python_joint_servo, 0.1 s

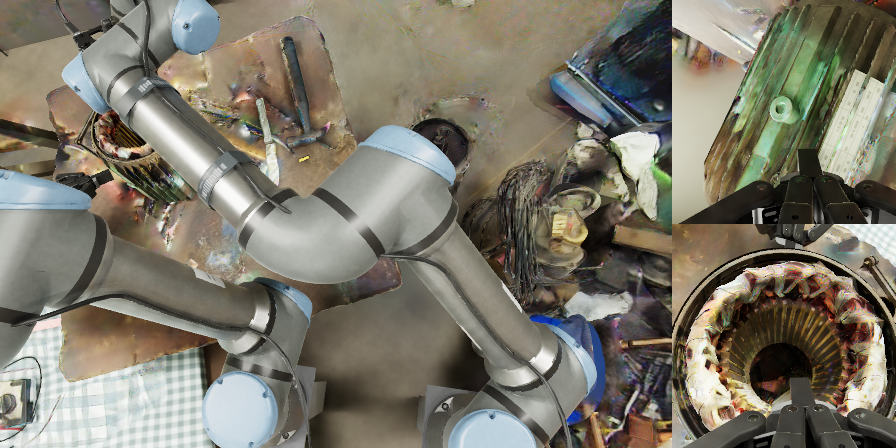R joints -36 -142 -35 -90 118 -90, 504 486 215, -34 31 -89, 60 80 5, 0. L joints -8 -120 -95 -117 42 -49, 386 569 141, 66 -68 -31, 54 73 -42, 0. Camera 81 -15 975, 29 12 -95, 14 -99 -8
right.servo_j([-0.627, -2.480, -0.605, -1.567, 2.055, -1.566])
right.gripper.move(0.000)
left.servo_j([-0.135, -2.088, -1.655, -2.050, 0.732, -0.854])
left.gripper.move(0.000)

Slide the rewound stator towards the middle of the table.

right.servo_j([-0.622, -2.473, -0.623, -1.548, 2.054, -1.563])
left.servo_j([-0.130, -2.094, -1.647, -2.054, 0.738, -0.849])
